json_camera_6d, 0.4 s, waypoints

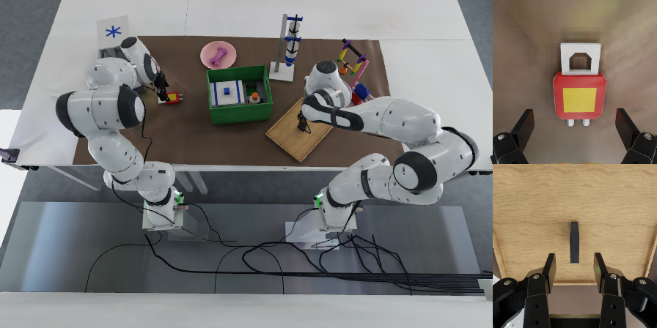R 274 -215 1235, 0 36 93, 68 -69 26, 44. L -395 -355 1344, 17 33 93, -18 -92 36, 86. Camera 1193, 1 -36 -93
{"right": {"position": [0.274, -0.215, 1.235], "rotation": [-0.735, -0.635, 0.237, 0.678, -0.686, 0.264], "gripper": 0.044}, "left": {"position": [-0.395, -0.355, 1.344], "rotation": [-0.969, 0.225, 0.101, -0.176, -0.917, 0.357], "gripper": 0.086}}

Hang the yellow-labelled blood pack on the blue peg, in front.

{"right": {"position": [0.274, -0.215, 1.235], "rotation": [-0.735, -0.636, 0.237, 0.679, -0.686, 0.264], "gripper": 0.044}, "left": {"position": [-0.384, -0.343, 1.391], "rotation": [-0.969, 0.223, 0.110, -0.171, -0.918, 0.358], "gripper": 0.086}}
